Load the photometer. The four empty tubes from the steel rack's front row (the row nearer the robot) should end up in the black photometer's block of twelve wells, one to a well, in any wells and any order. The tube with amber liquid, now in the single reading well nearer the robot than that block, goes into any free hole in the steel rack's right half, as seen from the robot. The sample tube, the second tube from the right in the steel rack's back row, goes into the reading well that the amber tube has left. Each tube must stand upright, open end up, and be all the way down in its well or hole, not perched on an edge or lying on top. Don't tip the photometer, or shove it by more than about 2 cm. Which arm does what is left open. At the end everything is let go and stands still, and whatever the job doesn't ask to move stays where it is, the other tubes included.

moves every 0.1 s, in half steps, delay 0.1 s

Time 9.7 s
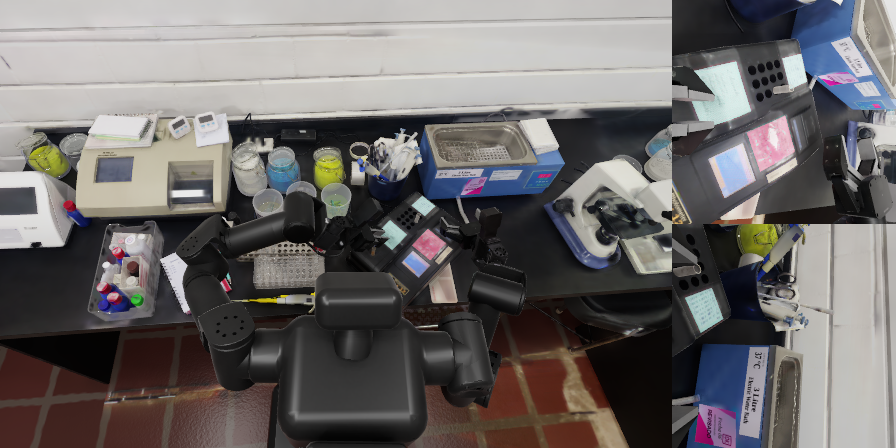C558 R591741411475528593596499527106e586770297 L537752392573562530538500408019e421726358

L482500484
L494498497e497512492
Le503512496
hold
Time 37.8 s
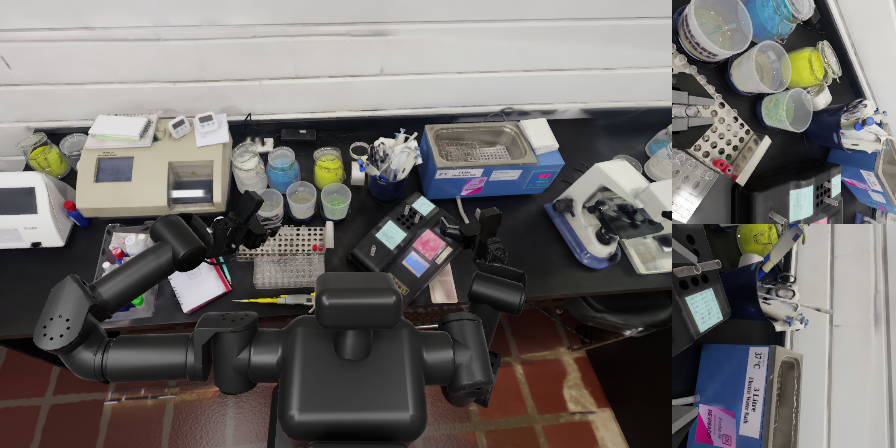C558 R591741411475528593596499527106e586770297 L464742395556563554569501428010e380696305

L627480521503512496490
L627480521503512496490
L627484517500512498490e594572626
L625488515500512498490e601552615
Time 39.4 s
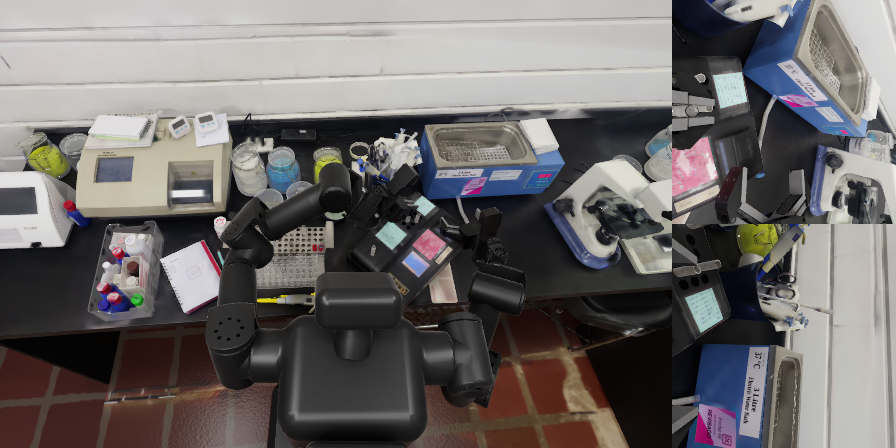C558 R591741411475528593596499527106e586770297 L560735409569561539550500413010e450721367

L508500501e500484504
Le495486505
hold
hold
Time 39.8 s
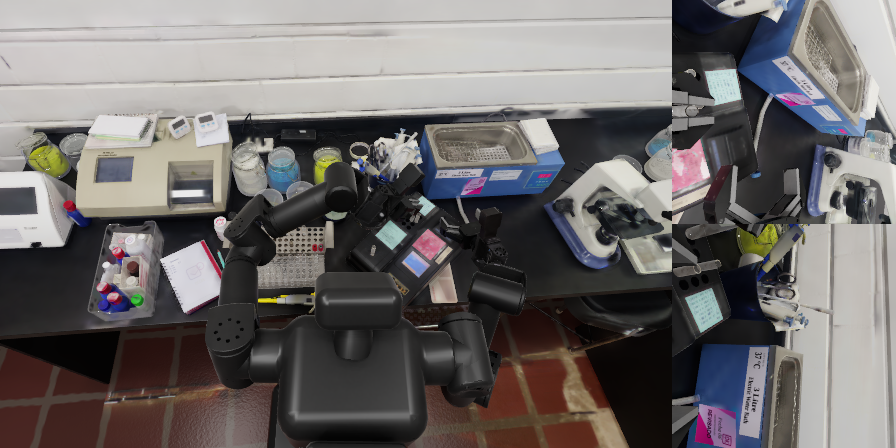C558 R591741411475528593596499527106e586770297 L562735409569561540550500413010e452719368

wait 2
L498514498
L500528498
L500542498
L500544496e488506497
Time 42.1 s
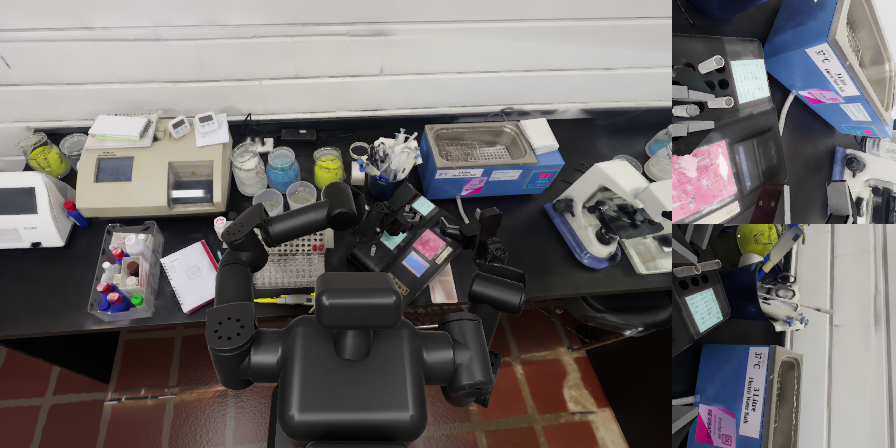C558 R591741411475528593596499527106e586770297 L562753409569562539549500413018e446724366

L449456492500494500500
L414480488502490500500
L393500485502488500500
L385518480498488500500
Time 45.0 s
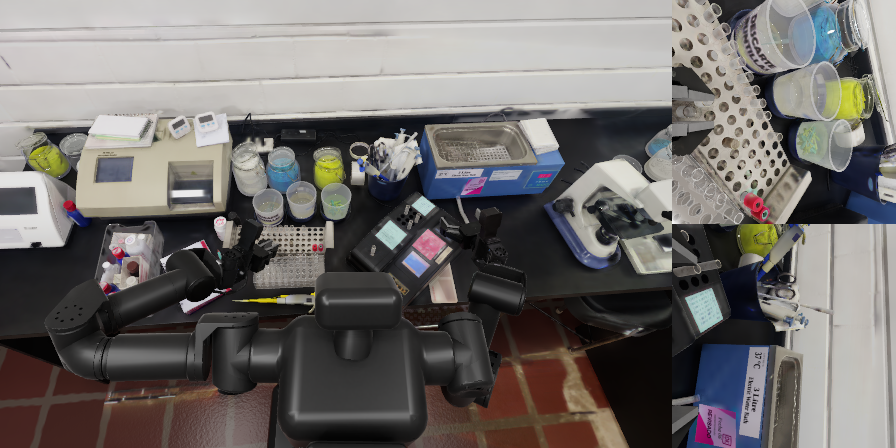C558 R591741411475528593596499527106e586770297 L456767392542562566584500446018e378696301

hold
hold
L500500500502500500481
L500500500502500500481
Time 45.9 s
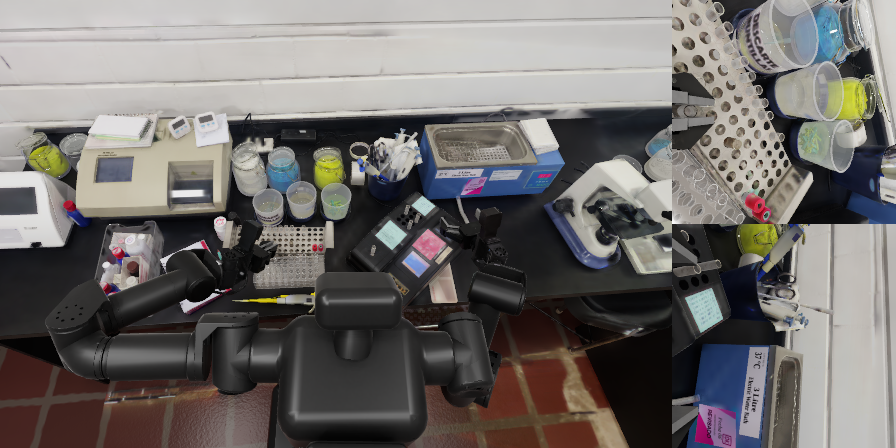C558 R591741411475528593596499527106e586770297 L456767392542562566584500447010e378696300

L500444504
L501442506
L503442506
L502434504
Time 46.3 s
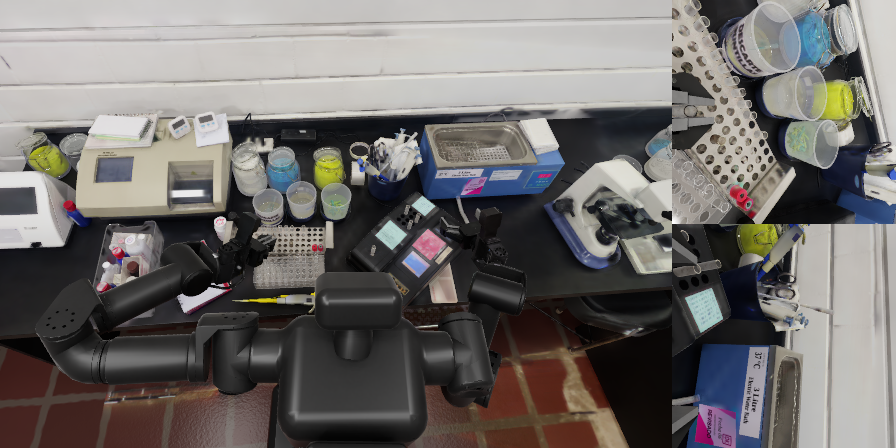C558 R591741411475528593596499527106e586770297 L456757393542562566585499447011e378692298

L502428504
L530430513504504502490
L561434519504508502490
L598450528504514498490
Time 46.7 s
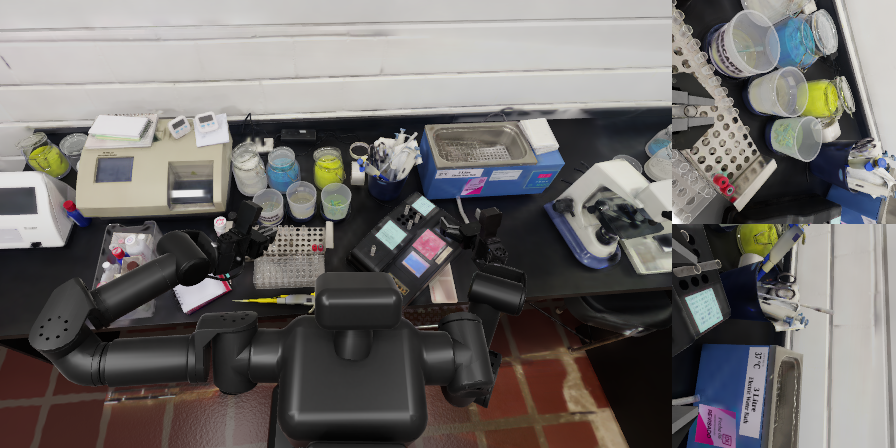C558 R591741411475528593596499527106e586770297 L459746393542563565584500445011e379693301

L617468534504516498490
L629478535503518496490
L629478535503520496490
L627482531502520496490e594572624
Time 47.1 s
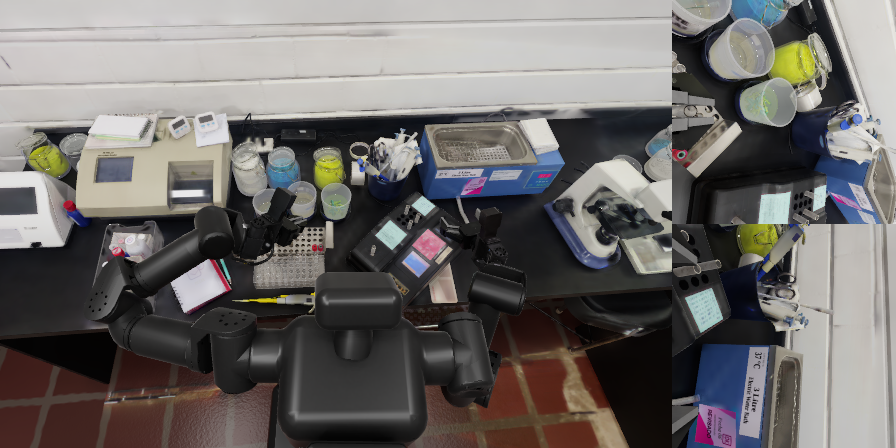C558 R591741411475528593596499527106e586770297 L482741399549563561577501437011e388716326

L627484531502520496490e600550611
L626486529500520496490
L623486531502520500490
L623486531502520500490
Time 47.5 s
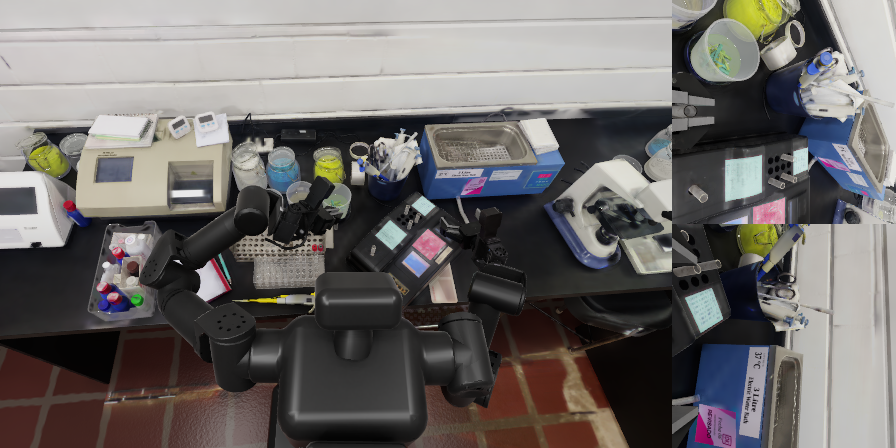C558 R591741411475528593596499527106e586770297 L508739405558562553567500426011e407726348

L622488529500520500490
L620490530500518500490
L620488530502516500490e606488548
L616490528500514500490e604482540
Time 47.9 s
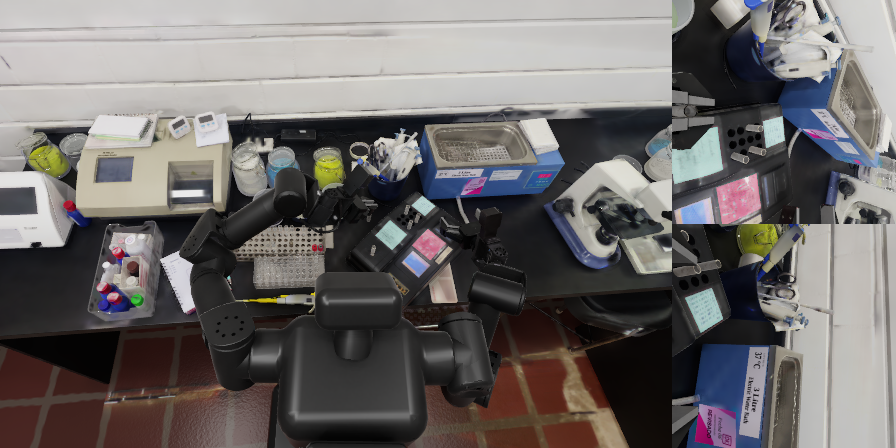C558 R591741411475528593596499527106e586770297 L533737412565562544556500417011e428724361

L616490526500512498490
L585490524502508500490
L558492515
L526494511
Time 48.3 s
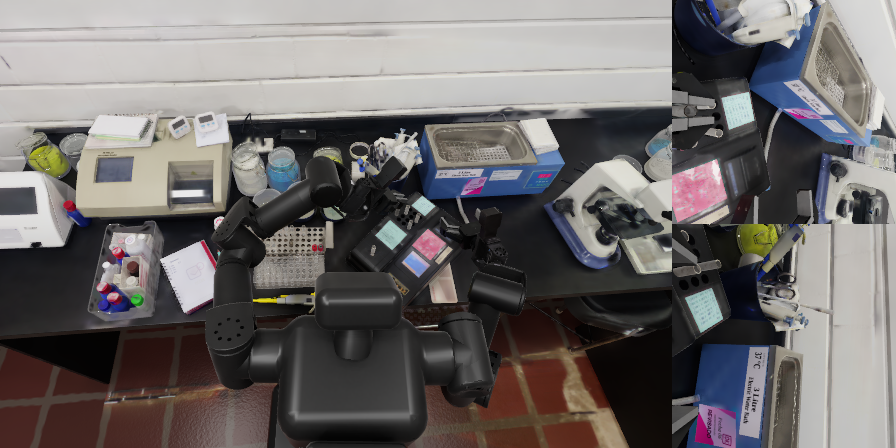C558 R591741411475528593596499527106e586770297 L553736416568562539549500413011e445720367

L508496503
L500498504
L500498504
L500496504
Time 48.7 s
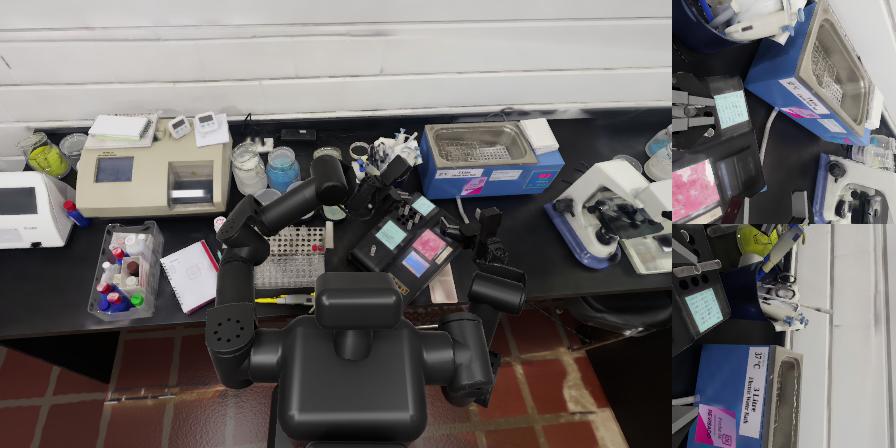C558 R591741411475528593596499527106e586770297 L555736416568562539549500413011e448719368

L500496502
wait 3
L500512500
L500524500
L500540496
L500544496
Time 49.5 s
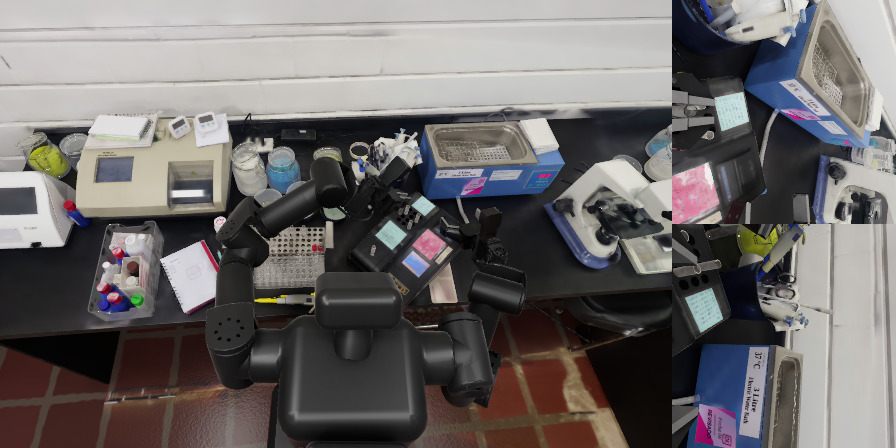C558 R591741411475528593596499527106e586770297 L555738417569561540550501413011e447720367

L500540496
L500536498e488504497
L502534498e488502497
L498536498
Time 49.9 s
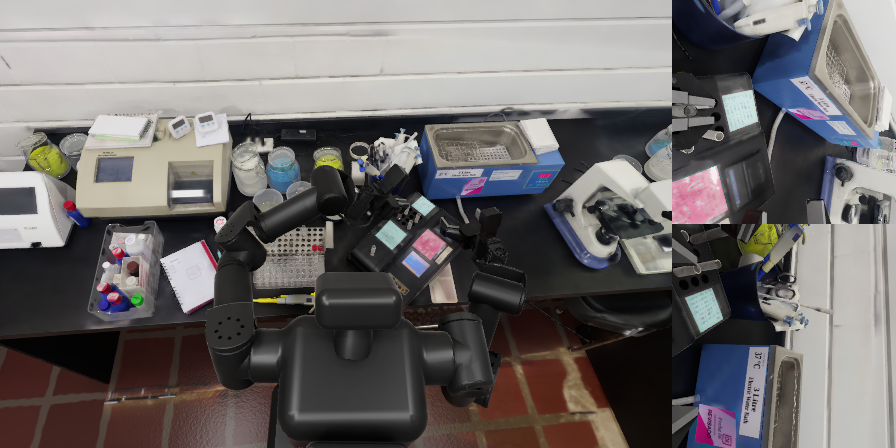C558 R591741411475528593596499527106e586770297 L555745417569561540550500413011e445723366

L500536498
L500538496
L500532498
L502528500
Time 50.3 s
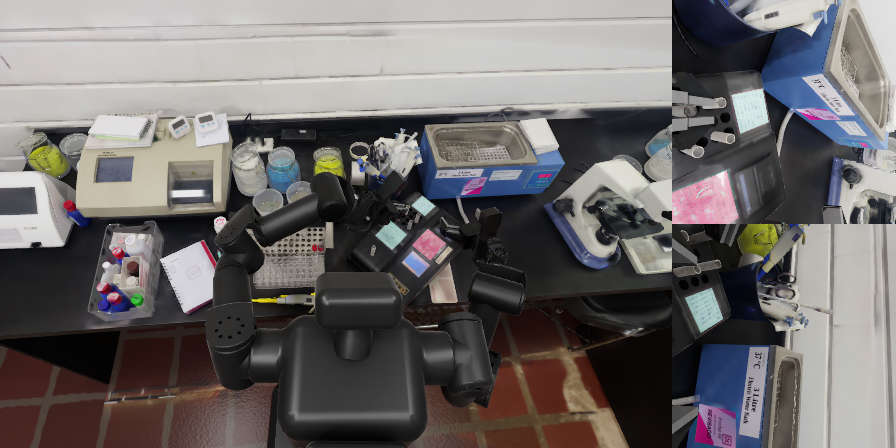C558 R591741411475528593596499527106e586770297 L555752417569561540549501413011e444725365

L502516500
L500510498
hold
hold
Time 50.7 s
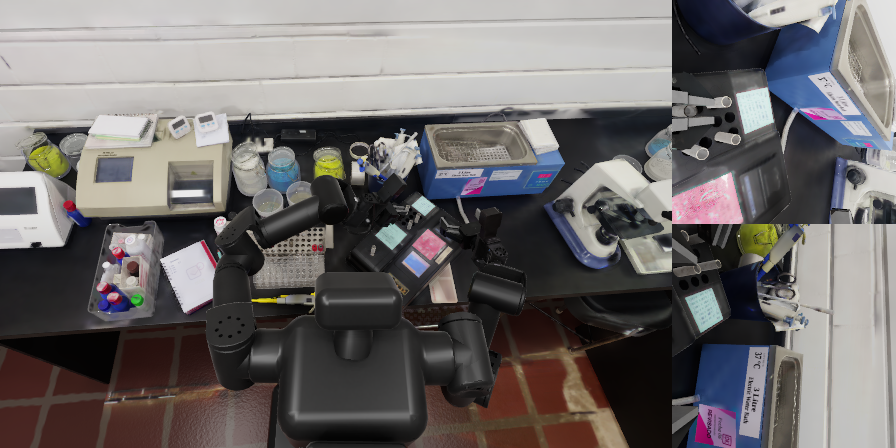C558 R591741411475528593596499527106e586770297 L555754417569561539549501413011e444726365

L500502500498500500515
L500502500498500500515
L500484498500500500512
L502466498
L487446492
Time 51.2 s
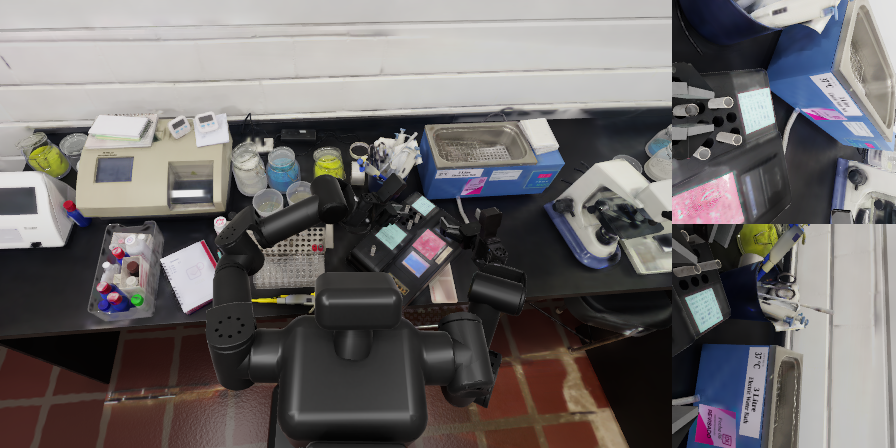C558 R591741411475528593596499527106e586770297 L555753417568562539550500413024e443726365

L468438482
L443450475
L429464466
L442480471
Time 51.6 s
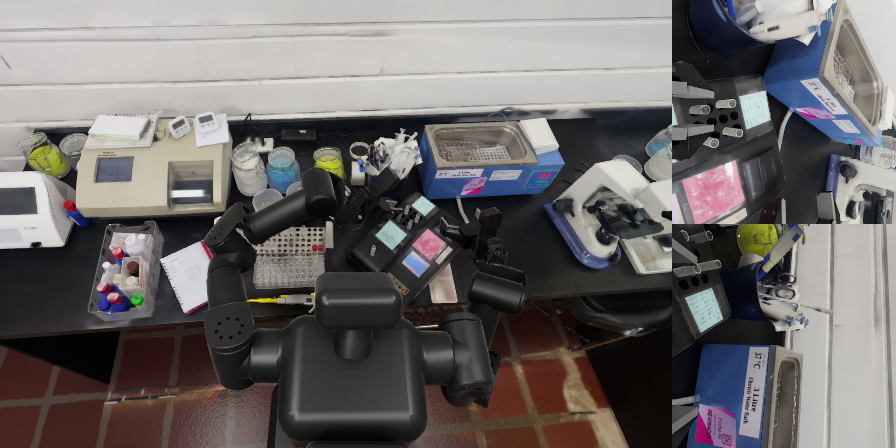C558 R591741411475528593596499527106e586770297 L547743412568562539549500413024e438723365

L463486478
L482494488
L494498497
hold
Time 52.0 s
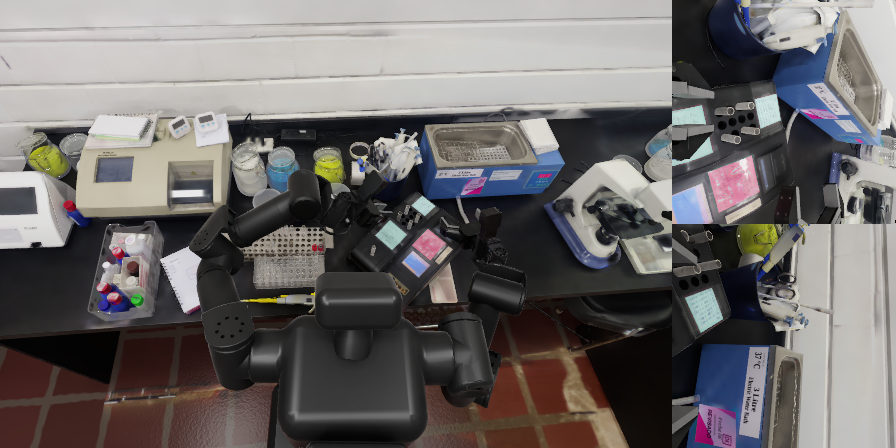C558 R591741411475528593596499527106e586770297 L540741408568561539550501413024e431723363

hold
hold
hold
hold
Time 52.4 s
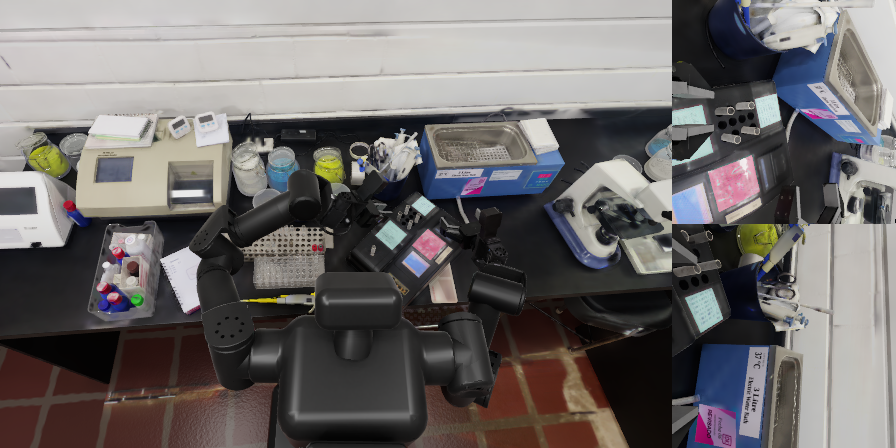C558 R591741411475528593596499527106e586770297 L540741408568561539549500413024e431723363

hold
hold
hold
hold
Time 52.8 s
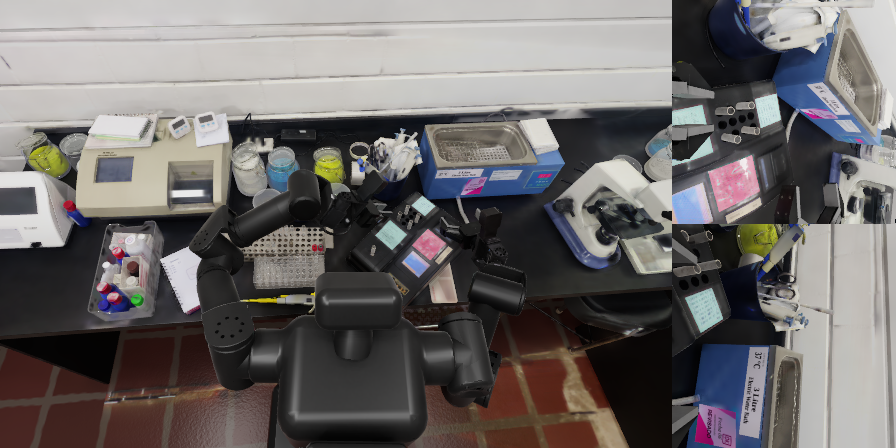C558 R591741411475528593596499527106e586770297 L540741408568561539549500413024e431723363

hold
hold
hold
hold
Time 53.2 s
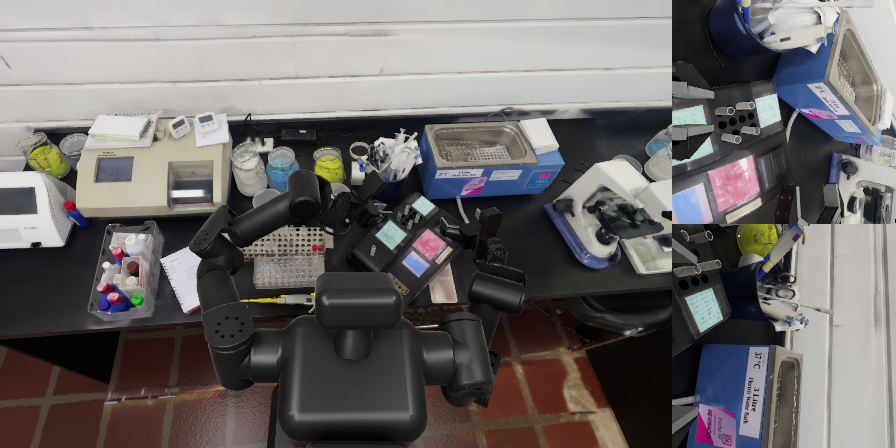C558 R591741411475528593596499527106e586770297 L540741408568561539549500413024e431723363

done
